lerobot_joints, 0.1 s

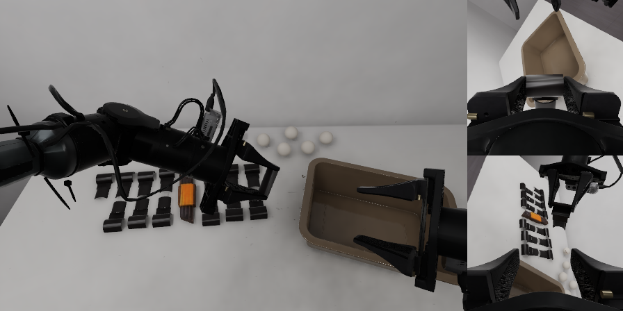R joints -13 48 -23 71 63 27, 195 -149 252, 49 75 -44, 72 -6 69, 63. L joints -21 93 -58 -76 58 -17, 260 -11 250, 0 -88 -48, -60 38 -70, 42. Camera 17 31 586, 66 1 -75, 0 -100 -2
{"right_j1.pos": -12.6, "right_j2.pos": 48.4, "right_j3.pos": -22.8, "right_j4.pos": 71.0, "right_j5.pos": 63.3, "right_j6.pos": 27.0, "right_grip.pos": 64, "left_j1.pos": -20.7, "left_j2.pos": 92.8, "left_j3.pos": -58.2, "left_j4.pos": -75.8, "left_j5.pos": 57.8, "left_j6.pos": -16.8, "left_grip.pos": 42}

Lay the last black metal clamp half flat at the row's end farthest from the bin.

{"right_j1.pos": -9.6, "right_j2.pos": 53.3, "right_j3.pos": -25.3, "right_j4.pos": 57.9, "right_j5.pos": 57.4, "right_j6.pos": 21.1, "right_grip.pos": 100, "left_j1.pos": -14.3, "left_j2.pos": 94.7, "left_j3.pos": -56.4, "left_j4.pos": -64.8, "left_j5.pos": 52.6, "left_j6.pos": -10.4, "left_grip.pos": 32}
